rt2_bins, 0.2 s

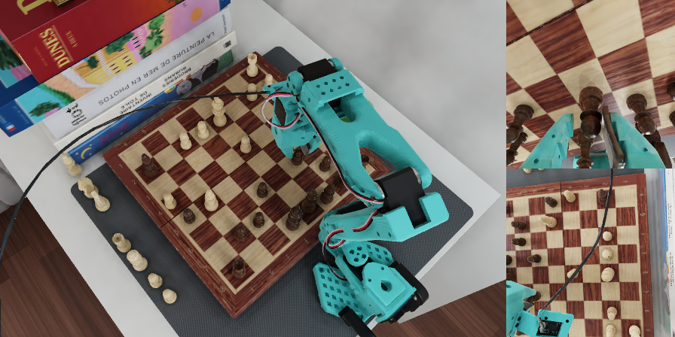R 142 -51 65, 3 0 -100, -36 -93 -1, 10. Camera -26 180 559, 34 -29 -89, -64 -77 1

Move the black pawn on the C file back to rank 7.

0 124 129 128 128 128 125 255
